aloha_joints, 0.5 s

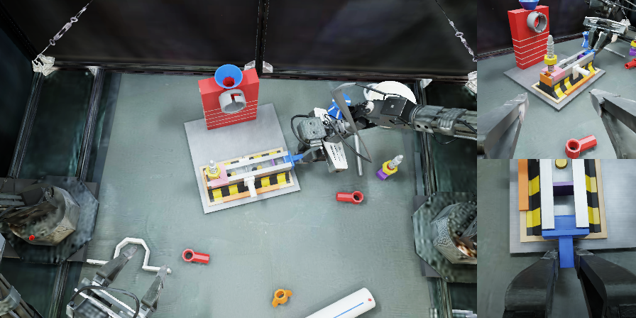R joints -42 9 37 63 38 -108, 167 -104 57, -19 61 -77, 96 28 -1, 11. L joints -60 16 31 62 108 -145, -101 197 184, 88 -47 -7, -47 -88 4, 58. Camera -180 24 943, 36 2 -93, 5 -100 0
[-1.051, 0.275, 0.535, 1.081, 1.882, -2.539, 0.97, -0.737, 0.151, 0.653, 1.107, 0.664, -1.877, 0.18]

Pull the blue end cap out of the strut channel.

[-1.051, 0.275, 0.535, 1.081, 1.882, -2.539, 0.98, -0.793, 0.115, 0.697, 1.071, 0.690, -1.900, 0.00]
